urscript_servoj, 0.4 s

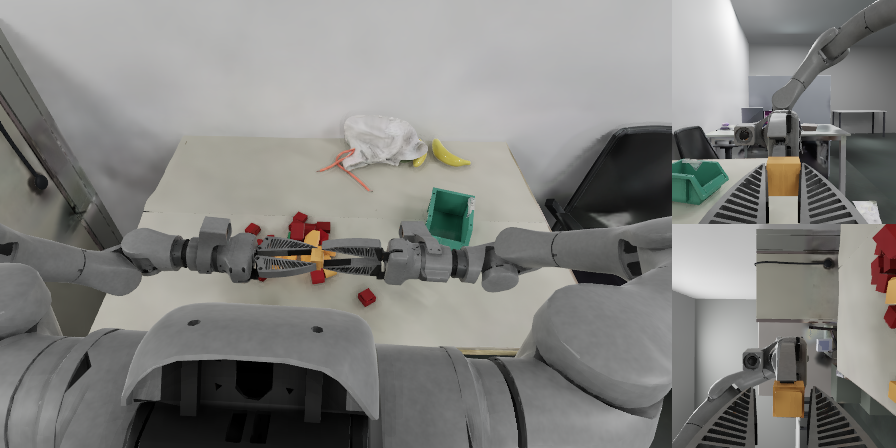R joints -3 -61 -129 -89 126 -35 64, 388 -25 208, 1 100 1, 1 1 -100, 51. L joints 14 60 129 -87 -78 -57 -54, 381 14 204, -1 -100 2, -100 1 0, 30. Camera -86 -37 821, 67 0 -74, 4 -100 3
servoj([-0.0498, -1.0616, -2.2591, -1.5555, 2.1905, -0.6056, 1.1150]) # right
rq_move(147) # right
servoj([0.2437, 1.0481, 2.2556, -1.5197, -1.3685, -0.9915, -0.9372]) # left
rq_move(192) # left

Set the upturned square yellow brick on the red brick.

servoj([-0.0739, -1.0748, -2.2361, -1.5973, 2.2079, -0.5952, 1.0609]) # right
rq_move(145) # right
rq_move(255) # left
